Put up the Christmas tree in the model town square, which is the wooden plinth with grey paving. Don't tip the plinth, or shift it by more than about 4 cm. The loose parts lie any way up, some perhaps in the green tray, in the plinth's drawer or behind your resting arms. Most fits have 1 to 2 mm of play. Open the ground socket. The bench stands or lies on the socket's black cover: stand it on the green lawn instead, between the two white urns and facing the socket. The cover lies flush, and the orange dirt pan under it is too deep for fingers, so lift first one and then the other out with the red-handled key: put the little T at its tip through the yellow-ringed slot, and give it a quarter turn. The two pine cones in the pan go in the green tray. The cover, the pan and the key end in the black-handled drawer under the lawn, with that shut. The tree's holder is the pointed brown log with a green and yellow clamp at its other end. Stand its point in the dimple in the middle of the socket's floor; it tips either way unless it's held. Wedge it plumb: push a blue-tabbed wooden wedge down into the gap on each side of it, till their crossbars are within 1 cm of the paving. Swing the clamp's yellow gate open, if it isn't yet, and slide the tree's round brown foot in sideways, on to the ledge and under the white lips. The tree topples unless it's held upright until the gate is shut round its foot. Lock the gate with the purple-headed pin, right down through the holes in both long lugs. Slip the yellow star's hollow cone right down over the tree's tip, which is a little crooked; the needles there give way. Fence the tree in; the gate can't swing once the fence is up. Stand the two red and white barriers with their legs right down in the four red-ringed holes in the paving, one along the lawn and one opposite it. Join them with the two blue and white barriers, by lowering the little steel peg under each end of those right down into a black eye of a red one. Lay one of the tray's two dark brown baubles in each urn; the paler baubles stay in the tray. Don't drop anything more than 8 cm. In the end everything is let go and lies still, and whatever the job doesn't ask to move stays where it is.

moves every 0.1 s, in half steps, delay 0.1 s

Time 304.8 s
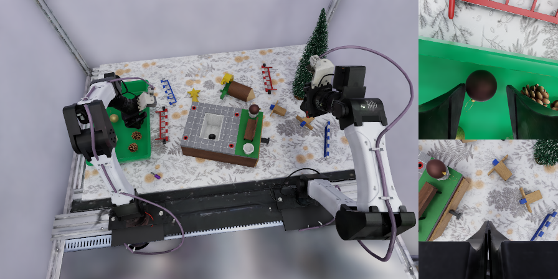C563 R572657362476567570595499532000 L419713381540591513530500405054

L498500504
L498498504
L498498504
hold
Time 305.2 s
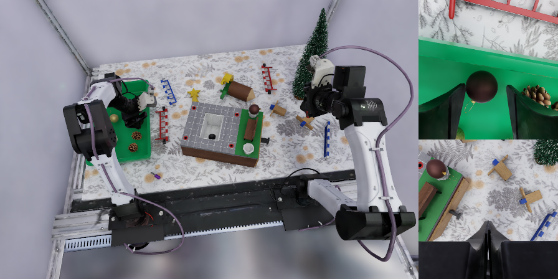C563 R572657362476567570595499532000 L419714382540591513530501405054

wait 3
L500498502500500500460
L500498502500500500460
L500498502500500500460
L500498502500500500462
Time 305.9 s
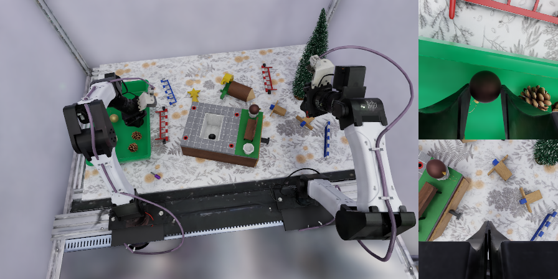C563 R572657362476567570595499532000 L419714382540591513530501405038

L500498502500500500462
L500498502500500500462
L501484494
L501472490496500500490
